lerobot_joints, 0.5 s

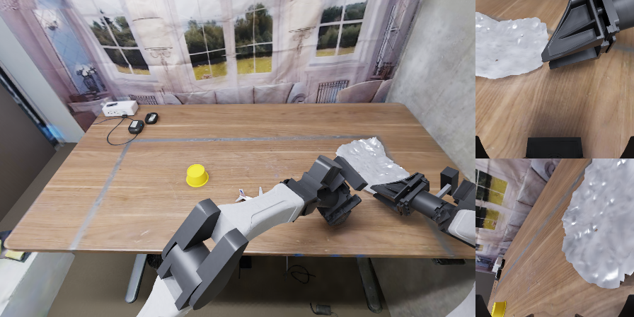R joints -39 114 61 17 -61 30, 418 -387 76, 86 43 -29, -3 -52 -86, 43. L joints -50 137 111 -9 19 11, 374 -259 59, 26 -80 -55, -95 -32 2, 45. Camera 23 15 645, 69 2 -73, 1 -100 -2
{"right_j1.pos": -39.2, "right_j2.pos": 114.1, "right_j3.pos": 60.6, "right_j4.pos": 17.3, "right_j5.pos": -60.9, "right_j6.pos": 30.5, "right_grip.pos": 58, "left_j1.pos": -49.6, "left_j2.pos": 137.4, "left_j3.pos": 111.1, "left_j4.pos": -8.8, "left_j5.pos": 18.7, "left_j6.pos": 11.3, "left_grip.pos": 61}

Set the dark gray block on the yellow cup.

{"right_j1.pos": -29.3, "right_j2.pos": 106.3, "right_j3.pos": 60.5, "right_j4.pos": -0.9, "right_j5.pos": -62.8, "right_j6.pos": 0.0, "right_grip.pos": 57, "left_j1.pos": -43.6, "left_j2.pos": 122.9, "left_j3.pos": 92.0, "left_j4.pos": 0.4, "left_j5.pos": 10.7, "left_j6.pos": 6.1, "left_grip.pos": 0}
